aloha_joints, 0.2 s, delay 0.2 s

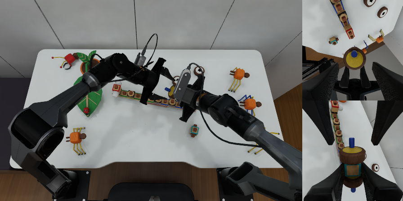R joints 31 74 -46 -5 27 -33, 285 -124 205, 53 33 -78, 83 -40 39, 31. L joints -36 109 -87 -45 54 -71, 300 -68 231, -7 -74 -67, 83 -42 38, 66. Camera -1 -1 854, 38 -1 -93, -2 -100 1
[-0.622, 1.899, -1.512, -0.792, 0.938, -1.234, 0.67, 0.544, 1.289, -0.797, -0.096, 0.471, -0.584, 0.31]

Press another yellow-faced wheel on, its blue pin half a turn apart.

[-0.595, 1.889, -1.573, -0.772, 1.008, -0.895, 0.67, 0.544, 1.289, -0.797, -0.096, 0.471, -0.584, 0.00]
